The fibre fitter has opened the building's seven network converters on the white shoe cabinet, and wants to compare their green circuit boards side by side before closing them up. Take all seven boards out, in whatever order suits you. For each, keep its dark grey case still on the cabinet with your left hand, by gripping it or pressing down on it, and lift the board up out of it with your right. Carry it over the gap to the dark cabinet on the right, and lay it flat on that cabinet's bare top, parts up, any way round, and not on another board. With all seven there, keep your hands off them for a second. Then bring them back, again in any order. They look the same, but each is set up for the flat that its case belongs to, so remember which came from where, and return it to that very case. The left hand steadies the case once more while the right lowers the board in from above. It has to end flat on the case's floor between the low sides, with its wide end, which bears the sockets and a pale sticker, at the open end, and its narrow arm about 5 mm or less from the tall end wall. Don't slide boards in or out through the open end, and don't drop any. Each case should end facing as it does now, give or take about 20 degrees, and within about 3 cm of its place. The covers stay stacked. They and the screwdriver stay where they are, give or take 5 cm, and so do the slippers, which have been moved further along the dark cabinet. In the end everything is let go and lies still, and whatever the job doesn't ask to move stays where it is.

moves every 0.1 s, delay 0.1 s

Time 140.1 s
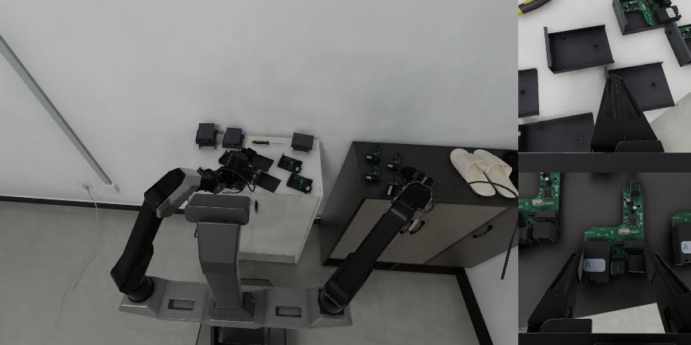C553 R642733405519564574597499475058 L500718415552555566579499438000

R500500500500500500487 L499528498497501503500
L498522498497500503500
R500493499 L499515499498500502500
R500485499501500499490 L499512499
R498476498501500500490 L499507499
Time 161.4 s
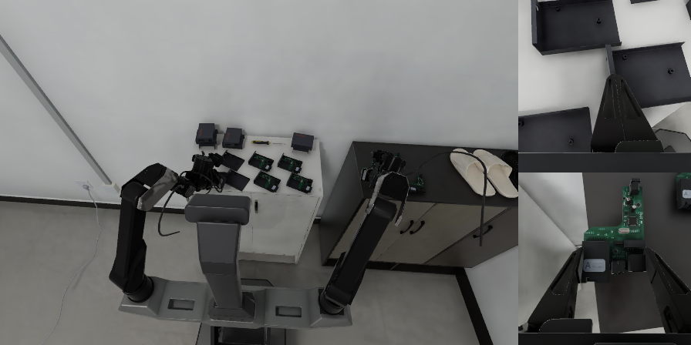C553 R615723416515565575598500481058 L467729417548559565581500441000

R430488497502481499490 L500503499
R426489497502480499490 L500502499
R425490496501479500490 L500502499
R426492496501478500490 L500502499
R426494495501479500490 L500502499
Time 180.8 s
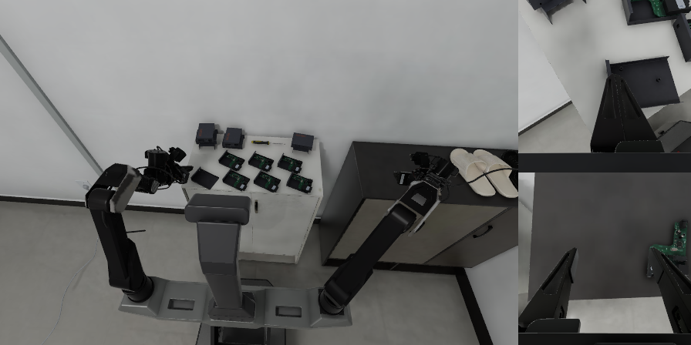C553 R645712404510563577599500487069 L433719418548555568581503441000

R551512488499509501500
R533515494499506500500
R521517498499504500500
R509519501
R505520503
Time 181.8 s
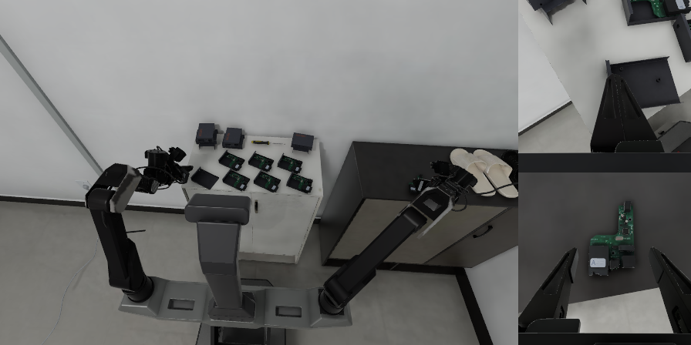C553 R664721402519564574597500476069 L433719418548555568581503441000

R500508500
R500516500
R499527501
R499533504
R499529504
R499523504
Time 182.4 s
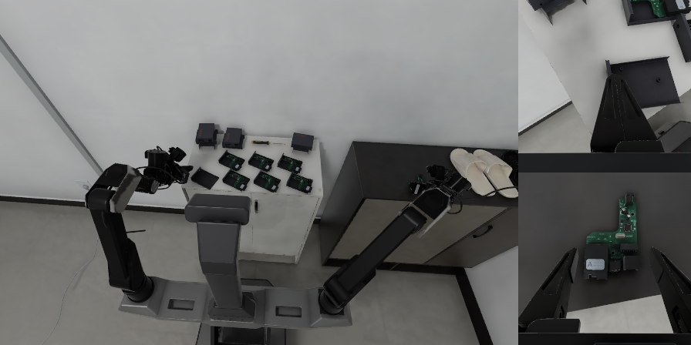C553 R665728403520563575597499475069 L433719418548555568581503441000

R500512502
R500505501
hold
hold
hold
R500500500500500500475 L500505500499500500500
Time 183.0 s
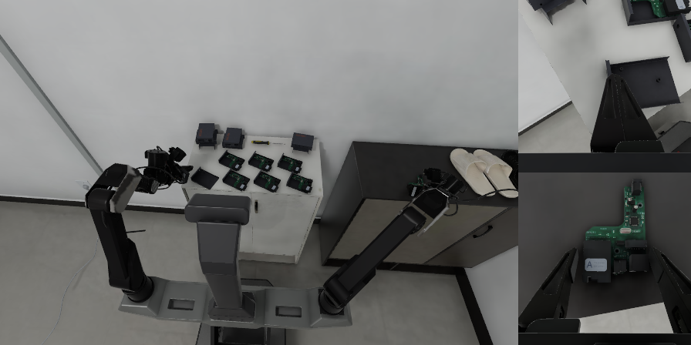C553 R664734404519564574597500475069 L433719418548555568581503441000

R500500500500500500475 L500511500498500501500
R500500500500500500486 L500520501496500501500
R500500500500500500487 L500528501494500501500
R500500500500500500487 L499525500495500501500
L499518499496500501500
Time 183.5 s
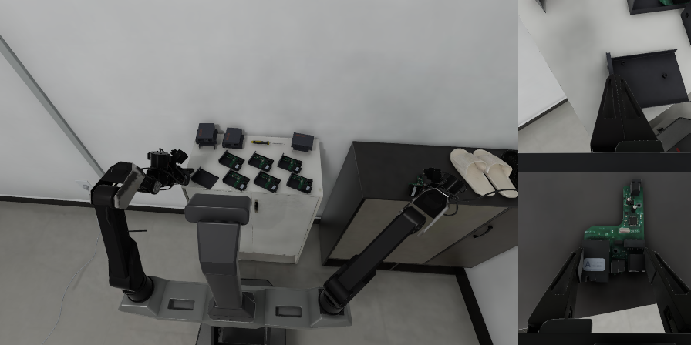C553 R664734404519564574597500475058 L433725419548558566581501441000

R500493500 L499512498497500501500
R500485500501500499490 L500511498497500501500
R498476498501500500490 L500508498
R497467497 L500505498
R489470499501498499490 L500505498
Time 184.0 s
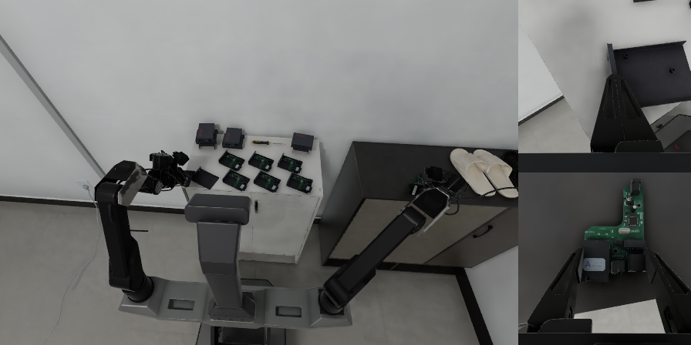C553 R663730403518565574597501475058 L433729419547560565581500441000

R480478501501497498490 L500505498
R461485501500494499490 L500505497
R446487503500491500490 L500505497
R434485504501488499490 L500504498
R429484505502487498490 L500504499
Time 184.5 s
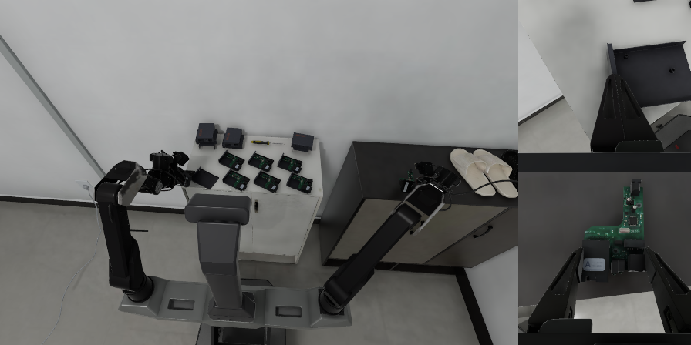C553 R650724402513566574598502481058 L433729419547560565581500441000

R425486504502486499490 L500504499
R425487504502486499490 L500503499
R425490503501486498490 L500502498
R425491503501486498490 L500502498
R424493503502486499490 L500502499
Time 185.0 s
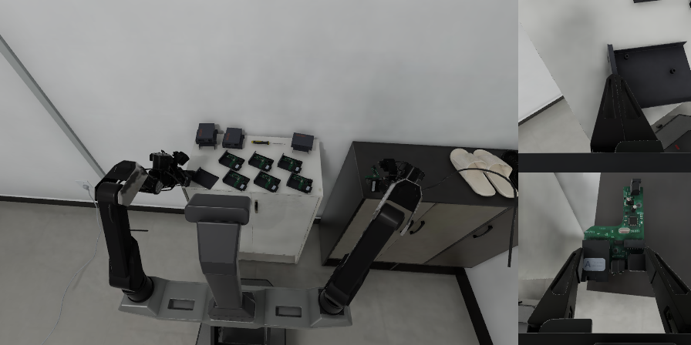C553 R612721404495565576600501506058 L433729419548560565580500441000

R425494503502485500490 L499502499
R424495503501485500490 L499502499
R425495503501486499490 L500502499
R423495503501485499490 L500502499
R423496502501484500490 L500502499
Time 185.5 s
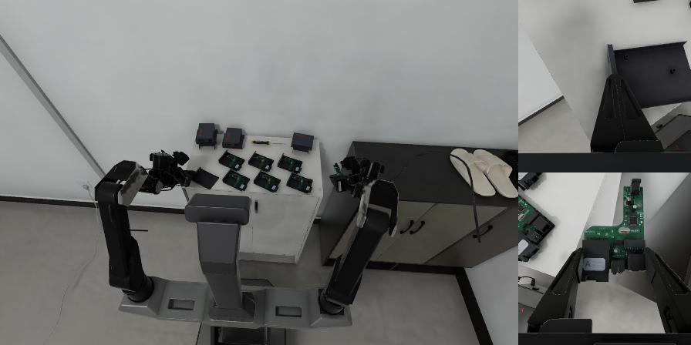C553 R577720405479565573596500528058 L433729419548560565580500441000

R423497502501484500490 L500502499
R424498502501485500490 L500502499
R423498502501485500490 L500502499
R423499502501485500490
R423500502501484500490
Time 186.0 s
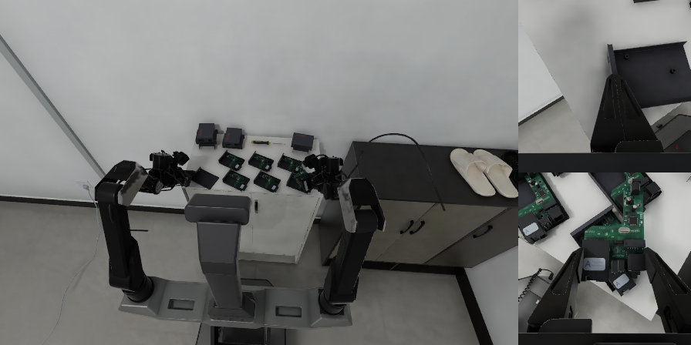C553 R541719406462564567587500549058 L433729419548560565580500441000

R423501502500484500490
R424502502499485500490
R424503501499486500490
R424505501500486500490
R423505501500485500490
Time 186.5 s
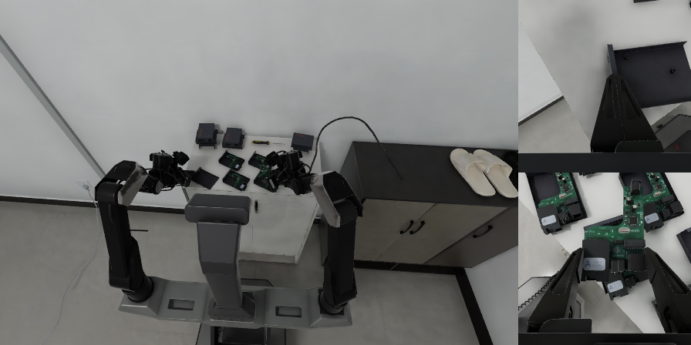C553 R505717407447563557573499568058 L433729419548560565580500441000

R424507501499486500490
R424507501499486500490
R427509501499487499490
R430511501499488499490
R442512500499490499490
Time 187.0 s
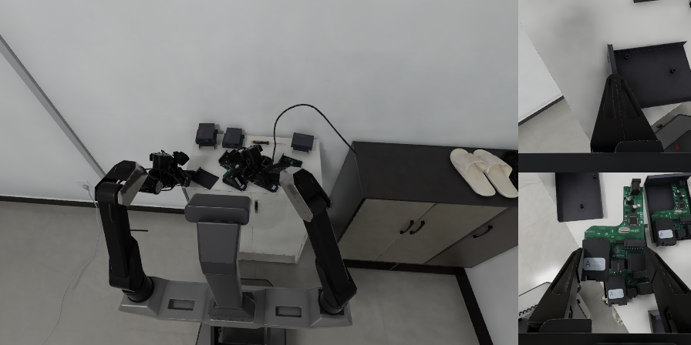C553 R470717408436563544556500583058 L433729419548560565580500441000

R454514500499492499490
R469519501500496499490
R479524503500498500490
R488525502
R493523503
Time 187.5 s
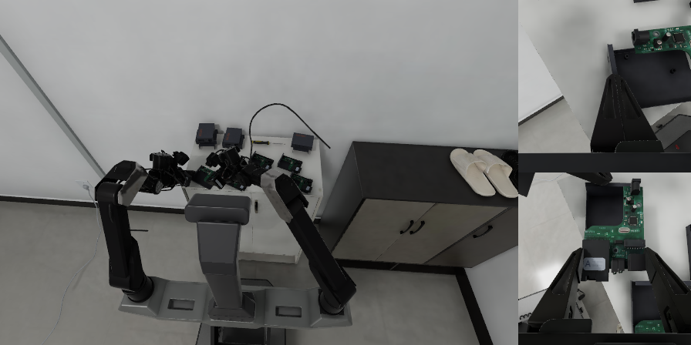C553 R453724409433564538549499587058 L433729419548560565580500441000

R496513502
R498505501
hold
hold
hold
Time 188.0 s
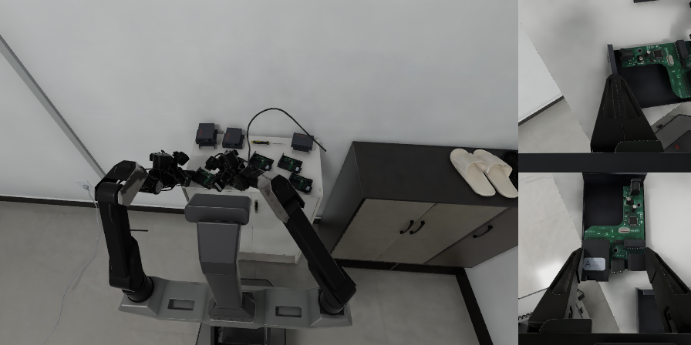C553 R452729409433564537548500587058 L433729419548560565580500441000

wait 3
R500503500
R499507500
R498510501
R496510502
R496511502
R496509502
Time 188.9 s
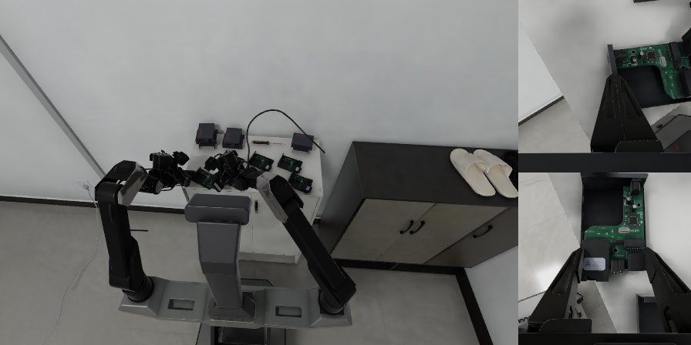C553 R450730410432563538548499588058 L433729419548560565580500441000

R497506501
R499504500
R500502499
hold
hold
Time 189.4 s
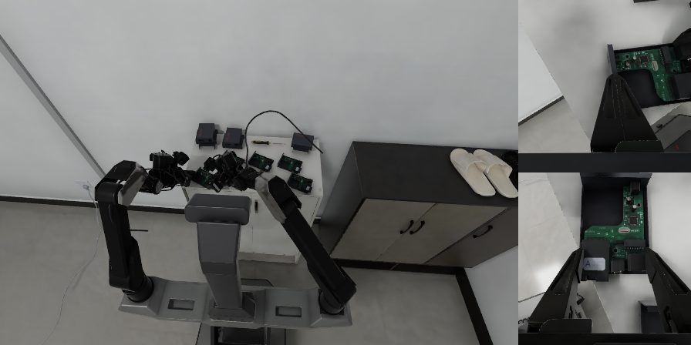C553 R449732411432563538548499588058 L433729419548560565580500441000

R501502499
R501501500500499499514
R500501500500499499512
R500501501500500500508
hold
hold
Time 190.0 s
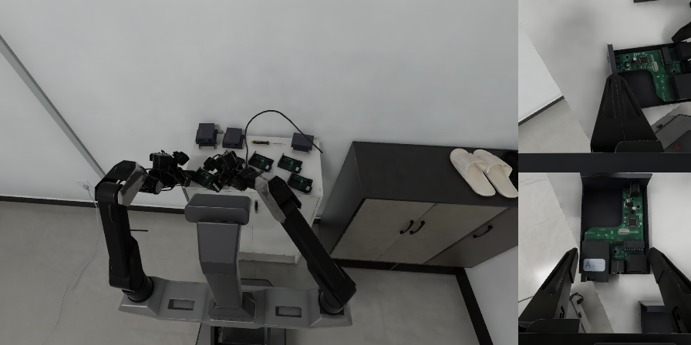C553 R449732411432564537548499588069 L433729419548560565580500441000

hold
R501494500501500501500
R501487501
R501479501503500502500 L501495502501500499500
R500469502505500504500 L503488504503500499500
R503463499502500502500 L502472504507500499500
R507463495498500499500 L502456503511500498500
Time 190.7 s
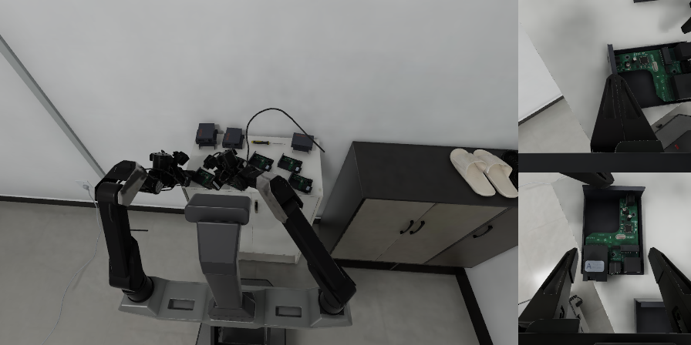C553 R450726411432562538548498588069 L433729419547560564580500441000

R516463491498500499500 L495444495515500497500
R524464487 L489438488518500497500
R523473488 L487448489516500498500
R518477493 L490458493513500498500
R509485497 L495469500510499498500
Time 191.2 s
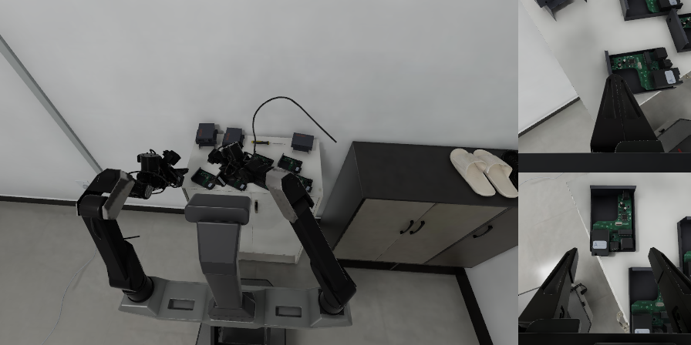C553 R457714405433564536548500588069 L430715412549553570580505441000

R504492499 L498476504509499499500
R501497500 L500478507508500499500
L500478507508500499500
L500477507508500499500
L500478507508500499500
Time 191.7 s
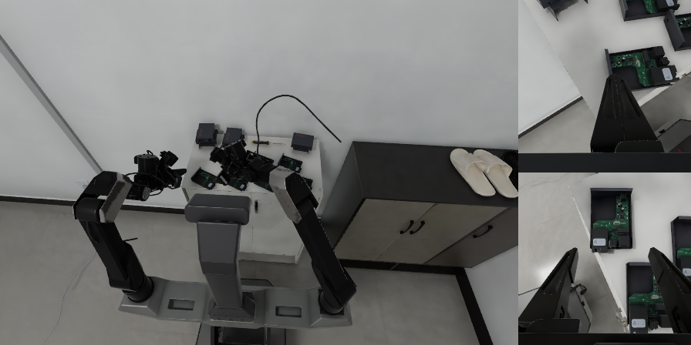C553 R459711405432564537548500588069 L429714411549551571581505441000

L500483505506500499500
L500490504504500500500
L500494502
L500497501
L500498501
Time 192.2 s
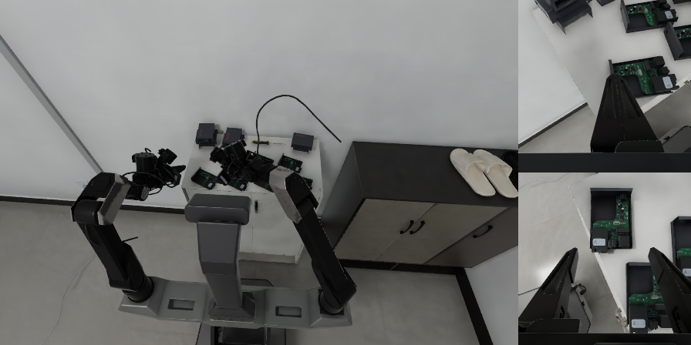C553 R459711405432564537548500588069 L429710412549548573581508441000

hold
hold
hold
hold
hold
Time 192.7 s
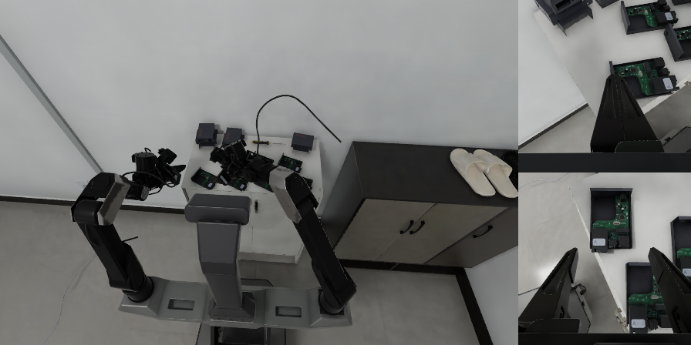C553 R459711405432564537548500588069 L429709412549547574581508441000

hold
hold
hold
hold
hold
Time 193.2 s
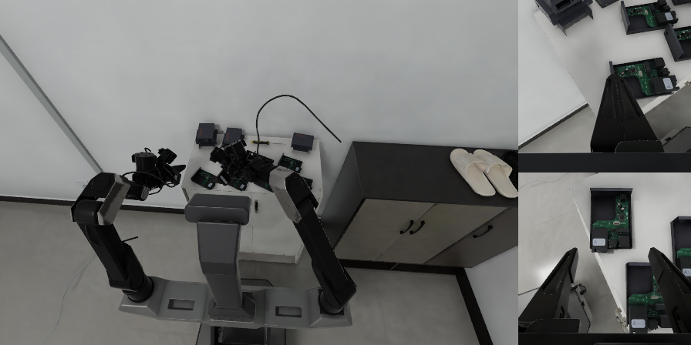C553 R459711405432564537548500588069 L429709412549547574581508441000

hold
hold
hold
hold
hold
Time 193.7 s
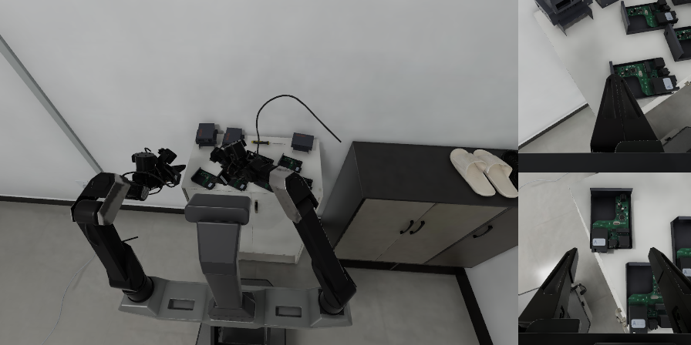C553 R459711405432564537548500588069 L429709412549547574581508441000

done
